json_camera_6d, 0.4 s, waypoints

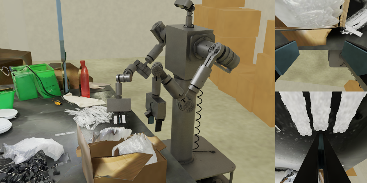R -118 195 1970, 2 100 0, 100 -2 4, 0. L 85 169 1526, -2 94 33, -34 -31 89, 82. Camera 876, 0 -94 -34
{"right": {"position": [-0.118, 0.195, 1.970], "rotation": [-0.042, 0.000, 0.999, 0.999, -0.019, 0.042], "gripper": 0.000}, "left": {"position": [0.085, 0.169, 1.526], "rotation": [-0.940, 0.093, -0.329, -0.341, -0.315, 0.886], "gripper": 0.082}}

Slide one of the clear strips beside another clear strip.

{"right": {"position": [-0.118, 0.184, 2.003], "rotation": [-0.040, -0.004, 0.999, 0.999, -0.023, 0.040], "gripper": 0.000}, "left": {"position": [0.085, 0.169, 1.526], "rotation": [-0.940, 0.093, -0.329, -0.341, -0.315, 0.886], "gripper": 0.082}}
